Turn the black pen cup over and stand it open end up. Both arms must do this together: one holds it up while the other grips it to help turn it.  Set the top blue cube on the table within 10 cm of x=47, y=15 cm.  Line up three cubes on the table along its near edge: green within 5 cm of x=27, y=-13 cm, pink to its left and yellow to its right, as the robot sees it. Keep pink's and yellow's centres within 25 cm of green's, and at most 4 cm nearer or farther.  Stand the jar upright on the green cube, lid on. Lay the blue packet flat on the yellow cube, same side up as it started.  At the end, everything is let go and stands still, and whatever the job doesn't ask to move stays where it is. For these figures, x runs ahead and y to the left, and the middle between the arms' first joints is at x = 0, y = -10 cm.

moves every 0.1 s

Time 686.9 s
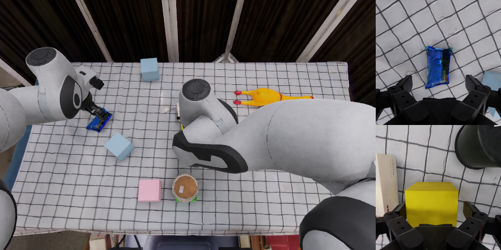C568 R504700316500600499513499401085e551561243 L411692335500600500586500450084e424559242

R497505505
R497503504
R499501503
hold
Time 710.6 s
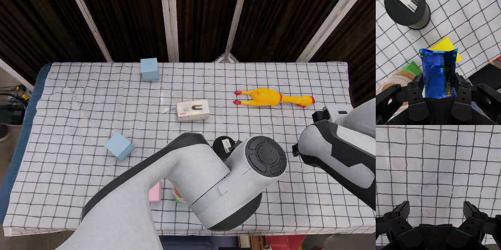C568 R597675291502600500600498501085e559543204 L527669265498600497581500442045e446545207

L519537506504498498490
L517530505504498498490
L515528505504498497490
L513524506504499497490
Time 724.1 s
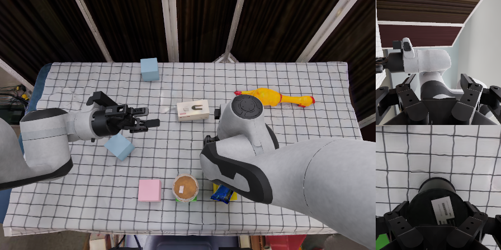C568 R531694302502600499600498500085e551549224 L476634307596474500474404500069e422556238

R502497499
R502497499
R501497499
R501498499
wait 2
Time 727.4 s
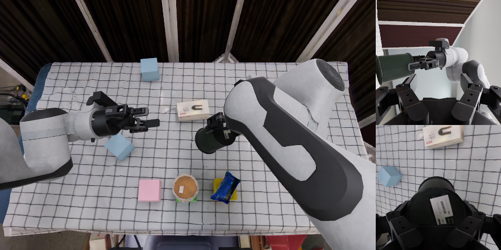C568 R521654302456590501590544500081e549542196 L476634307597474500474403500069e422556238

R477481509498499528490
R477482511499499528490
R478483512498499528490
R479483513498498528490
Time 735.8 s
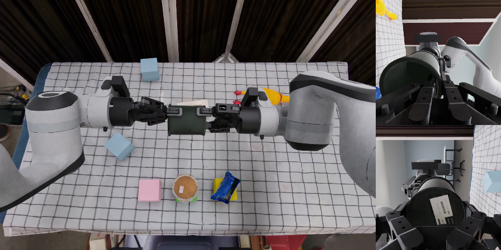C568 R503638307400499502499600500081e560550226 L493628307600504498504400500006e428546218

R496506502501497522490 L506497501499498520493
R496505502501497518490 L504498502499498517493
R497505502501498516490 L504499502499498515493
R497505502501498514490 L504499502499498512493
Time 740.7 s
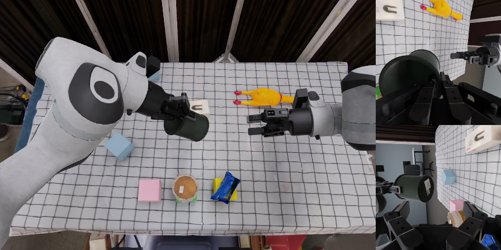C568 R542650306406535503534594496085e566549222 L501633306569572498572431502005e432542200

R522493491497504473500 L508518503502500530494
R523493492497504473500 L509517504502501530494
R523493491497505473500 L509517505502501530494
R523493491497505473500 L510519507502501530494
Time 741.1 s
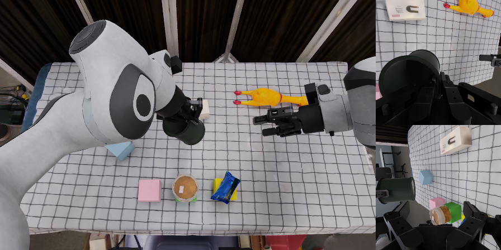C568 R550650305420559503559580492085e562545212 L502636304544590498590456502005e435542200

R523493491497505473500 L512521509502501529494
R522493491497505473500 L513531510502502528494
R522493492497505473500 L515541510501502528494
R519494492498504476500 L513550509500503523494
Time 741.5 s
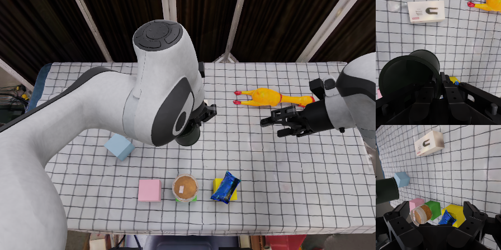C568 R558650303439579502578561489085e558543203 L505643305517599501599483502005e438544205

R516494493498504479500 L512555509499503518494
R514495493499504481500 L510557508499503513494
R510495494499504486500 L508545509500503509494
R510496494499505486500 L508544509501503506494
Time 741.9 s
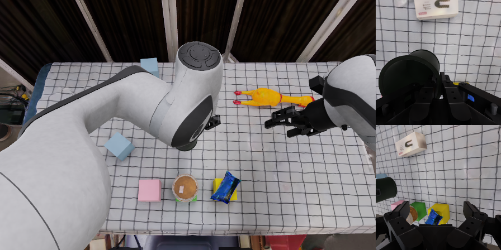C568 R563650302454589502588546488085e556542199 L506657305503600498600497503005e441546216

R512496494499505486500 L509545508502503504494
R515496494499505484500 L509550507502503503494
R511495494499504487500 L508543506502504502494
R513495494499504486500 L507547504501504501494
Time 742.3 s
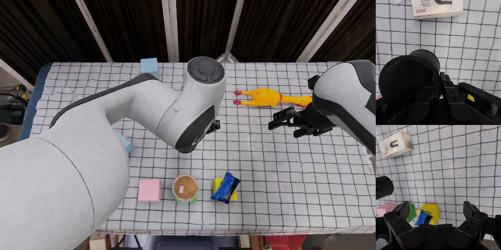C568 R567650302467594501593533486085e554542196 L507668306500600498600500503005e443549223

R514495494500505485500 L505547503502504501494
R516495494500505485500 L504546503502504501494
R514495493500505487500 L504542501502504501494
R515495493500505487500 L504537500502504500494
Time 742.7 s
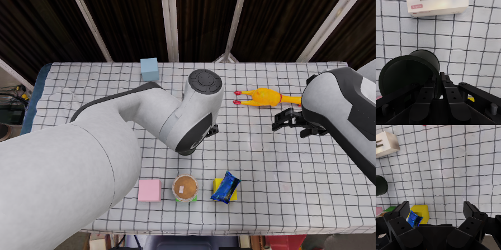C568 R571650301480598500597520485085e553542195 L507679307500600498600500503005e445553229

R516495493500505486500 L504531500502504500494
R515496494500505486500 L504527500502504500494
R513496494500505488500 L503523500502504500494
R509495495501505491500 L504519500503504501494
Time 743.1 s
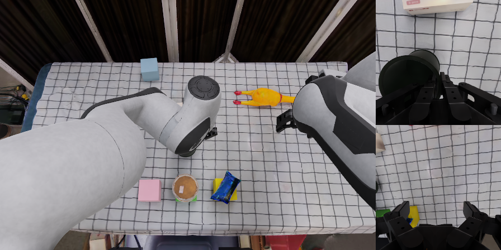C568 R575651301492600499598508484085e552542194 L507685307500600498600500503005e446555232

R508495495501504493500 L504517499503504501494
R508495495501504494500 L504517499503504500494
R509496495501504494500 L504517498502504500494
R509496495501505494500 L503519499502504500494
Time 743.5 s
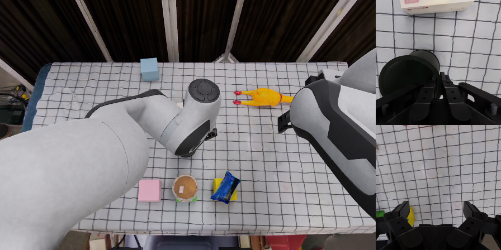C568 R577650300497600498599503484085e551542193 L507687307500600498600500504005e447556234

R507496495501505494500 L503518499502504500494
R505496495501504496500 L503515499502505500494
R503495496501504497500 L504512498502505500494
R503495496502504498500 L504509498502505500494
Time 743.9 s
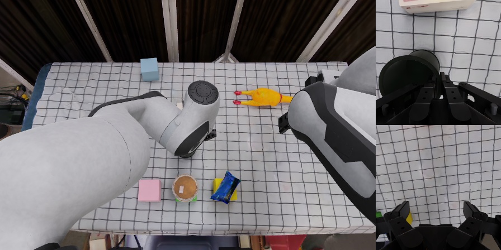C568 R577651300499600498599500484085e551542193 L507689307500600498600500504005e447557235

R503495496502504498500 L504508498502505500494
R503495496502504498500 L504508498502505500494
R502496496501503498500 L503508498502504500494
R501497497 L502506498
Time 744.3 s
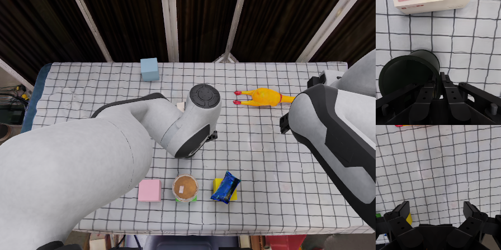C568 R578650299501600499598499481085e550542192 L508691307500600500600500500005e448557235

R500498498 L500503499
hold
L499499501
L499498501
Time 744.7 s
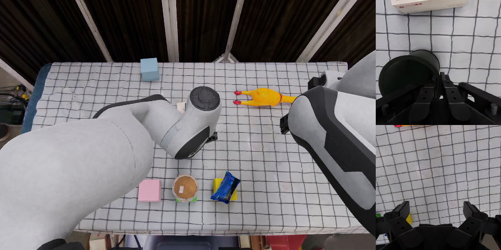C568 R578649299501600499598499480085e550542191 L508692307500600500600500500005e448557236

hold
hold
hold
hold
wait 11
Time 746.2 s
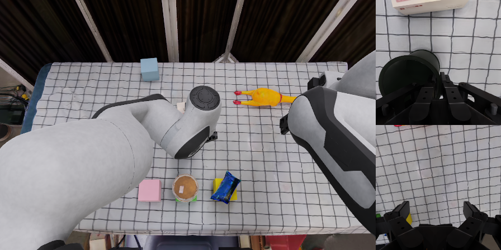C568 R578649299501600499598499480085e550542191 L508691307500600501600500499005e448557235

L499501499499500501540
L499501499499500501540
L499501499499500501540
L499501499499500501531
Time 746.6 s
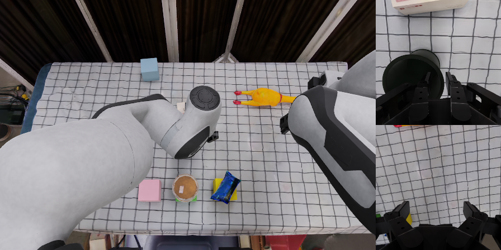C568 R578649299501600499598499480085e550542191 L508691307500600501600500499027e448557235

L499501499499500501523
L500500500499500500515
L500500501500500500507
hold
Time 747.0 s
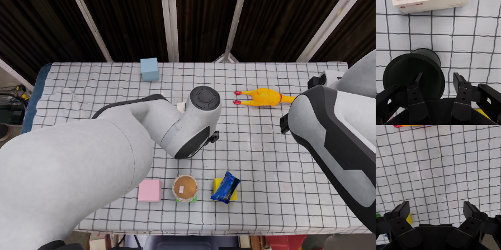C568 R578649299501600499598499481085e550542191 L508691307500600500600500499046e448557235

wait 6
L501491501
L501482501
L500462499
L499444498
L489433491
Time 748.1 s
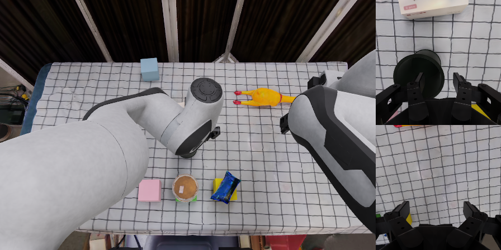C568 R578649299501600499598499481085e550542191 L507682308499600501600501499046e446554230

L479428486
L464437478
L451450472
L455470472
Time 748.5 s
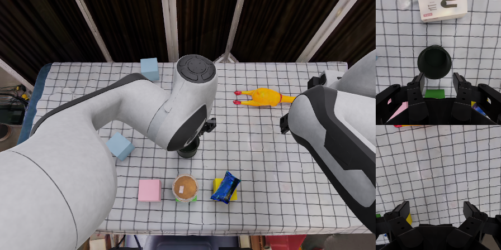C568 R578649299501600499598499481085e550542191 L500663305500600501600500499046e441547217

L466485476
L477495481
L485500485
L488501488
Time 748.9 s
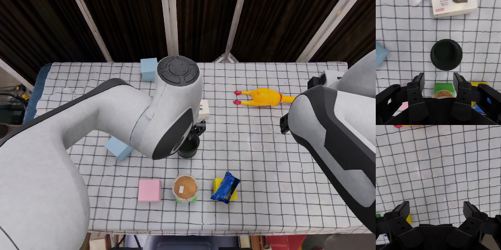C568 R578649299501600499598499481085e550542191 L493659302499600501600501499046e438544209

L488500490
L490499491
L491500492
L493500493
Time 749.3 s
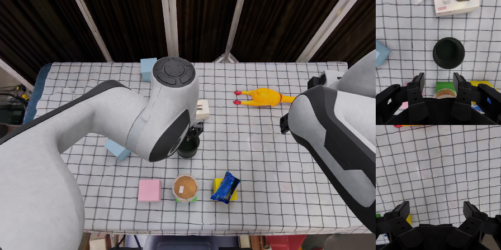C568 R578649299501600499598499481085e550542191 L492658301499600501600501498046e438544207

L494501494
L495502494
L495502494
L496502495
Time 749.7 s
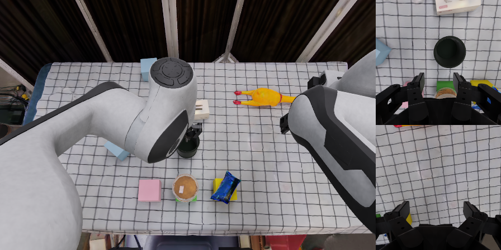C568 R578649299501600499598499481085e550542191 L491659300499600500600501499046e438544207

L497501497
hold
hold
L503500500
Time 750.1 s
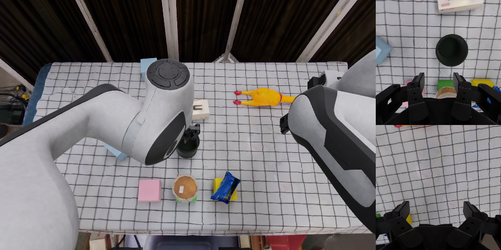C568 R578649299501600499598499481085e550542191 L490659299500600500600500499046e437543206

L503500501
L502501501
L501501502
L500501502
L500501502
L501501502
L501501502
L501501501
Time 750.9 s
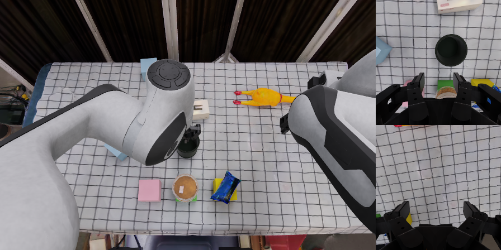C568 R578649299501600499598499481085e550542191 L490659299500600500600500499046e437543206

hold
hold
hold
hold
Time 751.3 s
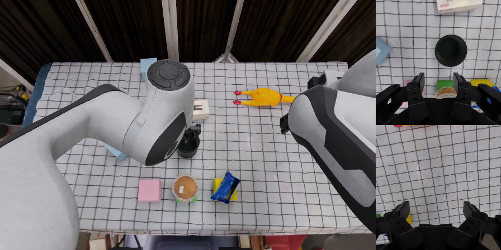C568 R578649299501600499598499481085e550542191 L490659299500600500600500499046e437543206

hold
hold
hold
hold
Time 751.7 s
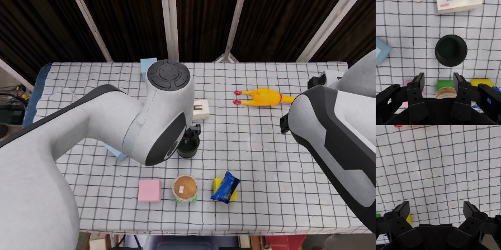C568 R578649299501600499598499481085e550542191 L490659299500600500600500499046e437543206

hold
hold
hold
hold
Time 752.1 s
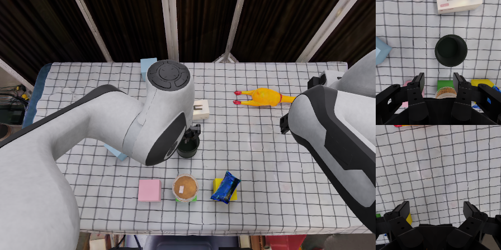C568 R578649299501600499598499481085e550542191 L490659299500600500600500499046e438543206

done
